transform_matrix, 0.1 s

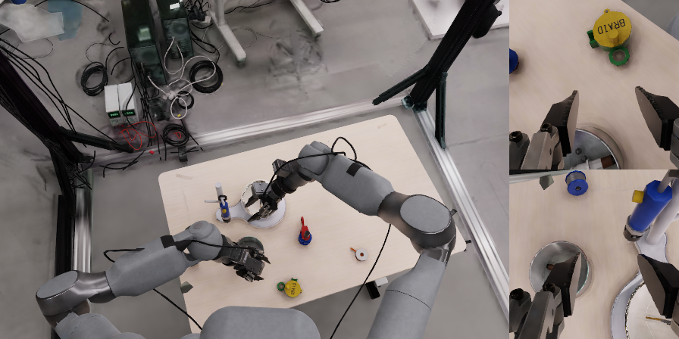R 478 34 164, -25 58 -78, 96 26 -12, 51. L 320 -27 85, -2 -56 -83, -92 33 -19, 48. Camera 35 15 1315, 46 1 -89, 6 -100 2
right matrix: -0.132 0.959 -0.251 0.478 0.776 0.257 0.576 0.034 0.617 -0.118 -0.778 0.164; gripper: 0.051
left matrix: -0.380 -0.925 -0.023 0.320 -0.762 0.327 -0.559 -0.027 0.525 -0.194 -0.829 0.085; gripper: 0.048

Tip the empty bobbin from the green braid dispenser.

right matrix: -0.187 0.950 -0.249 0.463 0.770 0.299 0.564 0.019 0.610 -0.087 -0.787 0.158; gripper: 0.053
left matrix: -0.326 -0.944 -0.046 0.316 -0.758 0.291 -0.584 -0.033 0.565 -0.155 -0.810 0.076; gripper: 0.047
